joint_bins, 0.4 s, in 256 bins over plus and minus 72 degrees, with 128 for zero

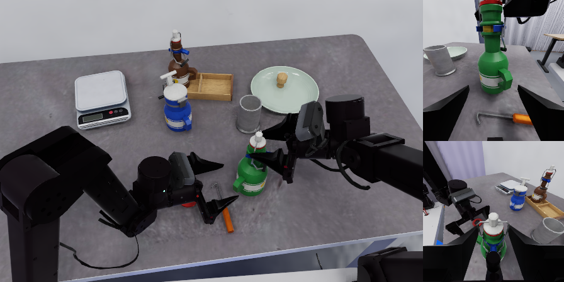R joints 11 70 34 -1 -50 -29, 279 -123 163, 36 85 -39, 91 -41 -4, 56. L joints -43 116 34 66 30 10, 260 -54 58, 26 -94 -23, -97 -26 0, 87. Camera -117 14 717, 60 -6 -80, -10 -100 0

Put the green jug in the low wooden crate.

128 128 130 125 127 128 45 128 128 128 128 128 128 255
